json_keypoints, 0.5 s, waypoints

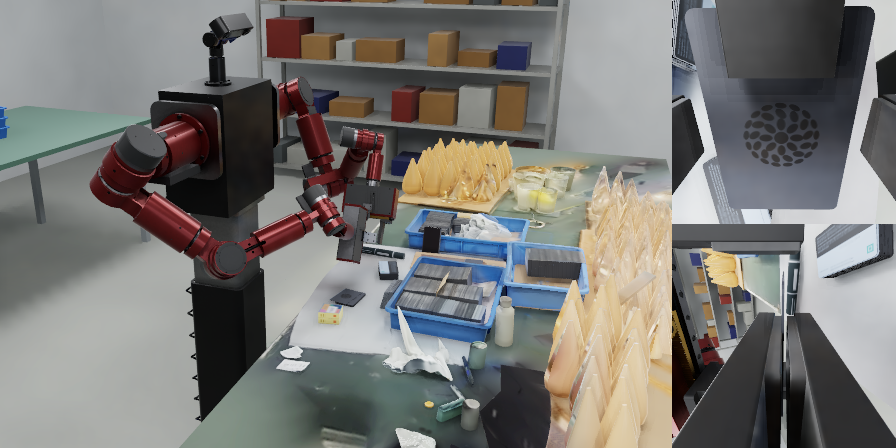R 376 90 151, -4 90 -44, 0 -44 -90, 2. L 375 126 139, 1 -44 -90, -100 -4 0, 73. Camera 945 -1676 869, -32 88 -34, 94 34 0
{"right": {"points": [380.0, -17.5, 203.6, 375.8, 95.0, 160.8, 375.8, 85.5, 141.2]}, "left": {"points": [372.9, 179.3, 246.7, 328.1, 124.4, 139.3, 421.0, 127.8, 139.0]}}

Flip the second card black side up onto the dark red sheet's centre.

{"right": {"points": [380.3, -17.4, 203.7, 375.9, 94.7, 160.0, 376.2, 85.9, 142.1]}, "left": {"points": [373.0, 178.2, 247.3, 340.7, 124.6, 139.5, 408.5, 127.5, 139.1]}}
